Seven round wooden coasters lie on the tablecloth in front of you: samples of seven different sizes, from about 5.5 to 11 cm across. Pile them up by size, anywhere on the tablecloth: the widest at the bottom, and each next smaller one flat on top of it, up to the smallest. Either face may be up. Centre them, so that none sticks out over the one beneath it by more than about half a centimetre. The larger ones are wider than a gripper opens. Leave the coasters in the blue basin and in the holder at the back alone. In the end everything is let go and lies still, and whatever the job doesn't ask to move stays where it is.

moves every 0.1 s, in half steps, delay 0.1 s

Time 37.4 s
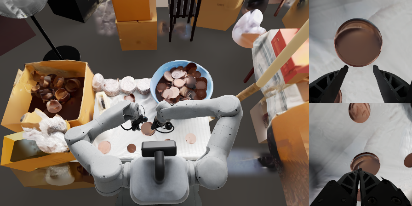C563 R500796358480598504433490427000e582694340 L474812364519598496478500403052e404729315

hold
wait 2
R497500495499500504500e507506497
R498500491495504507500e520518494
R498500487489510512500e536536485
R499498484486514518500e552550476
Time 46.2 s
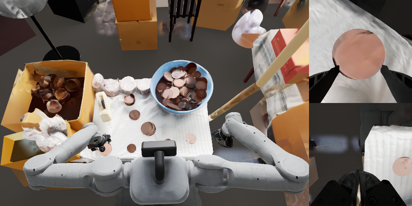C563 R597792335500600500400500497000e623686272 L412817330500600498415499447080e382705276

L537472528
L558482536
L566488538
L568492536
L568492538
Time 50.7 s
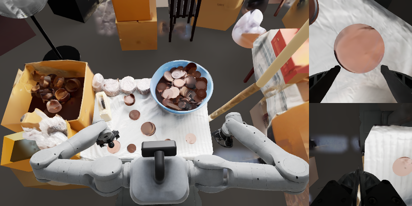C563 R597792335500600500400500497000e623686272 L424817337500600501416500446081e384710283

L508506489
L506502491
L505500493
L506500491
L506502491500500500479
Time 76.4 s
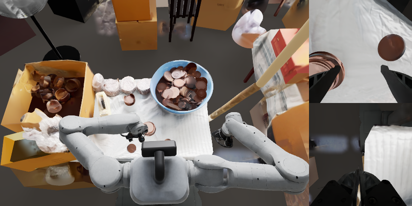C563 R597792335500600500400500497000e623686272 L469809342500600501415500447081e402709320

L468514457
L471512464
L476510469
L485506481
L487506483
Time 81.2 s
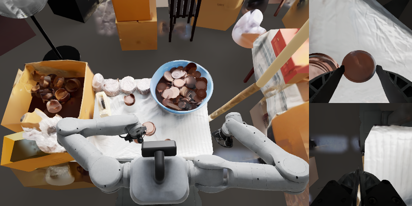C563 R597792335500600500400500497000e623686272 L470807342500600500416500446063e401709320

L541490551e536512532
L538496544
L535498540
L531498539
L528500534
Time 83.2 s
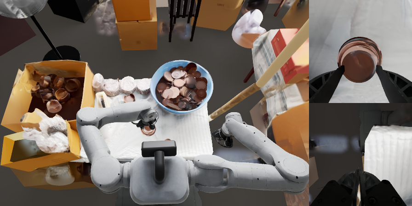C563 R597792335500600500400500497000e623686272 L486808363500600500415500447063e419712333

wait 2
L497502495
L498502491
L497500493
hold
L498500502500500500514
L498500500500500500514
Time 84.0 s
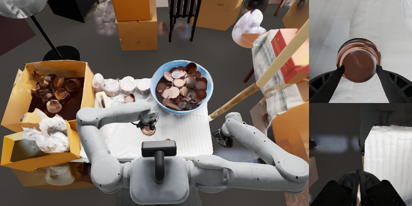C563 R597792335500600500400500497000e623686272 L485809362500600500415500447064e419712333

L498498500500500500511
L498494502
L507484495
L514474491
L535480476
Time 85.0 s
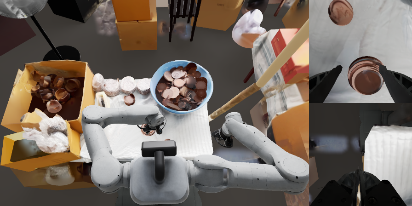C563 R597792335500600500400500497000e623686272 L498806354500600501416500446075e425713336

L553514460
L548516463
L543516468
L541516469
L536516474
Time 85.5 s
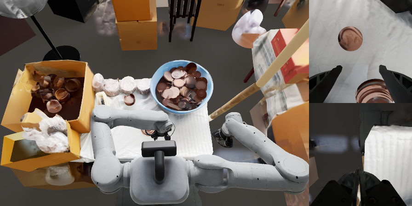C563 R597792335500600500400500497000e623686272 L510809344500600501416500447075e435717339

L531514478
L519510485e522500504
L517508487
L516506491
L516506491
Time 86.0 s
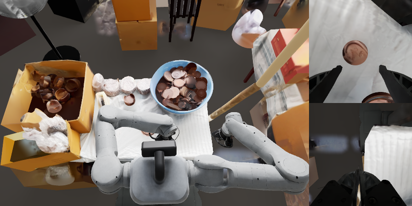C563 R597792335500600500400500497000e623686272 L515812341500600501415500447075e441719340

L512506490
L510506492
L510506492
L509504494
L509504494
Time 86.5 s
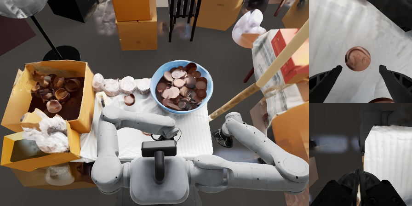C563 R597792335500600500400500497000e623686272 L518813339500600500415500447075e443720340

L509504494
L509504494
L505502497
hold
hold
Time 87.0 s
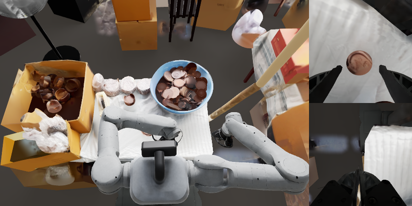C563 R597792335500600500400500497000e623686272 L519814338500600500415500447075e445721340

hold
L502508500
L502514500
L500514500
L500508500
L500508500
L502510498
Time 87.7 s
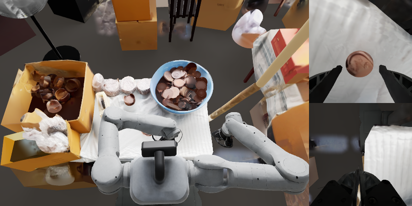C563 R597792335500600500400500497000e623686272 L519816338500600500415500447075e445722340

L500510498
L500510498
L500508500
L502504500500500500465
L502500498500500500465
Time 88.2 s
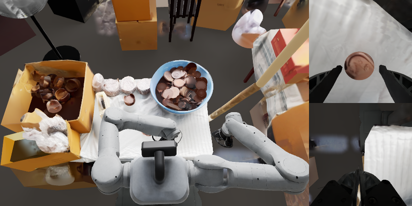C563 R597792335500600500400500497000e623686272 L519818338500600500415500447069e446723340

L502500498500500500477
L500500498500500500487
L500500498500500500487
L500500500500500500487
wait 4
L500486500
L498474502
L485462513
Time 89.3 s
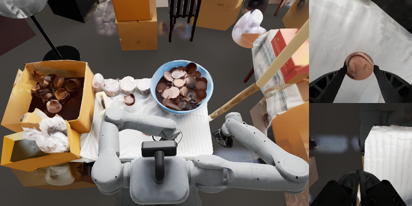C563 R597792335500600500400500497000e623686272 L519817338500600500415500447054e445722340

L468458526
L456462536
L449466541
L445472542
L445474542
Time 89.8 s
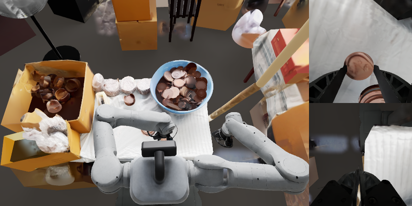C563 R597792335500600500400500497000e623686272 L509808345500600500415500447054e435715339

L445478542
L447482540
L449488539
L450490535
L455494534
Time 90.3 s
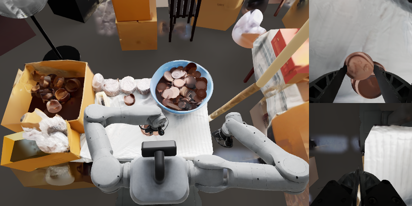C563 R597792335500600500400500497000e623686272 L498804353500600500415500448054e426711337

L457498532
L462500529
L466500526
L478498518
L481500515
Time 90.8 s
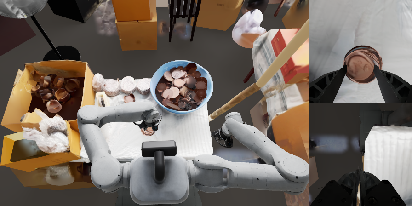C563 R597792335500600500400500497000e623686272 L490804359500600500415500447054e421709335

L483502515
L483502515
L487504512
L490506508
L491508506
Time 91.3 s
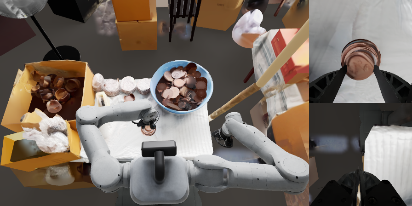C563 R597792335500600500400500497000e623686272 L487805362500600500415500447054e419709334

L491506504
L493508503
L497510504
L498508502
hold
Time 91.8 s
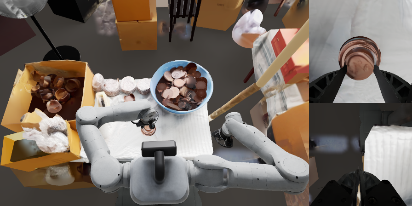C563 R597792335500600500400500497000e623686272 L485807363500600500415500447054e419710334

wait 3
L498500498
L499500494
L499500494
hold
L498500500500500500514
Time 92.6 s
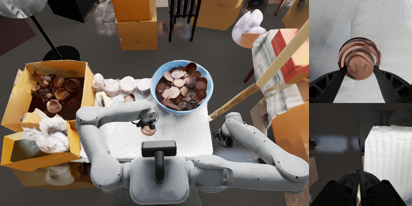C563 R597792335500600500400500497000e623686272 L485807362500600500415500447054e419710334

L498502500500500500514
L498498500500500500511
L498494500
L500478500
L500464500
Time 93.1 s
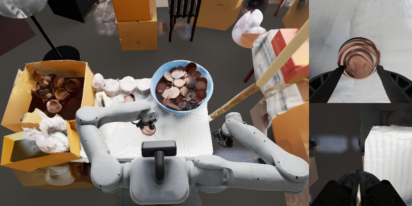C563 R597792335500600500400500497000e623686272 L485806362500600500415500447066e418709334

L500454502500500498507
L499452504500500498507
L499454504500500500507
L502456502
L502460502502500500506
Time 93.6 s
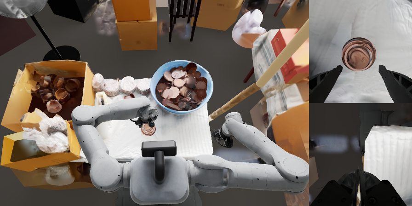C563 R597792335500600500400500497000e623686272 L485796362500600500415500447074e416705333

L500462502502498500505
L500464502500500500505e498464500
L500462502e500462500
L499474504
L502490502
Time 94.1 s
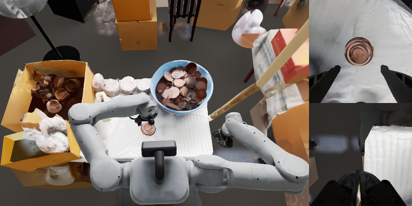C563 R597792335500600500400500497000e623686272 L485788362500600500415500447081e416699333

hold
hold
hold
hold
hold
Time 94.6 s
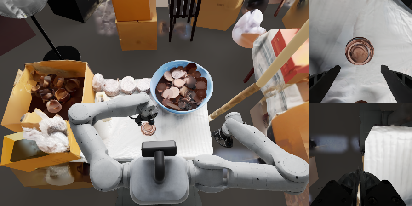C563 R597792335500600500400500497000e623686272 L485787362500600501415500447081e416698333

hold
hold
hold
hold
hold
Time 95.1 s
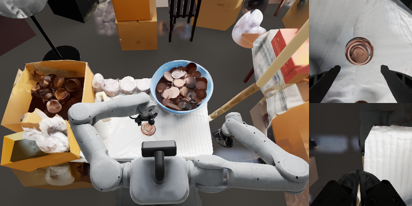C563 R597792335500600500400500497000e623686272 L485787362500600500415500447081e416698333

hold
hold
hold
hold
hold
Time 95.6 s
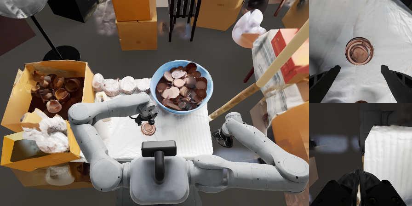C563 R597792335500600500400500497000e623686272 L485787362500600500415500447081e416698333

done
